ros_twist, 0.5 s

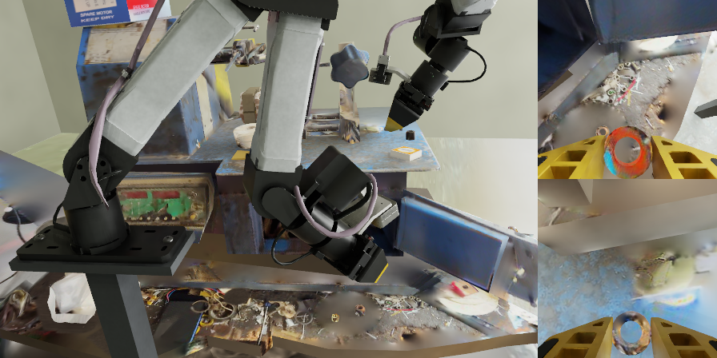R 454 -73 283, 4 60 -80, 99 -13 -5, 23. L 177 -18 134, 43 -52 -74, -77 -64 0, 27. Camera -409 4 545, 90 19 -40, 17 -98 -9

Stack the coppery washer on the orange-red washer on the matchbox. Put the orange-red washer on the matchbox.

right_twist: {linear: {x: -0.007, y: -0.026, z: 0.022}, angular: {x: 0.01, y: 0.00, z: 0.04}}
right_gripper: {position: 0.018}
left_twist: {linear: {x: -0.002, y: -0.040, z: 0.107}, angular: {x: 0.01, y: 0.00, z: 0.46}}
left_gripper: {position: 0.022}
